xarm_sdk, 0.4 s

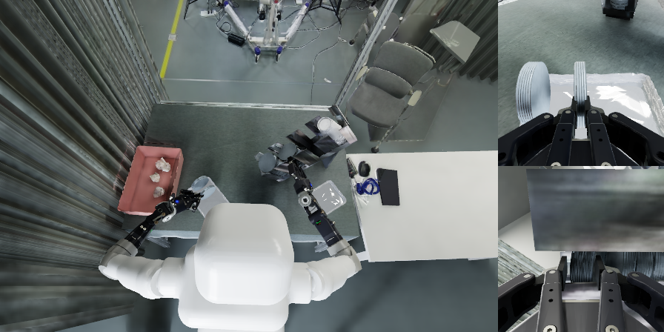R 506 -235 240, 96 29 1, 19 -58 -79, 34. L 389 201 73, 55 -67 -50, -78 -63 0, 11. Camera -15 -25 1223, 44 -1 -90, 1 -100 2
right.set_servo_cartesian([506.4, -234.8, 240.3, -89.1, -37.5, -73.8])
right.set_gripper_position(328)
left.set_servo_cartesian([388.7, 201.0, 72.6, -179.6, -59.9, -51.2])
left.set_gripper_position(107)

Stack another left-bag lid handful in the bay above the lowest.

right.set_servo_cartesian([480.3, -243.4, 240.0, -89.2, -37.6, -73.8])
right.set_gripper_position(342)
left.set_servo_cartesian([389.2, 199.6, 113.6, -179.6, -59.9, -51.2])
left.set_gripper_position(0)
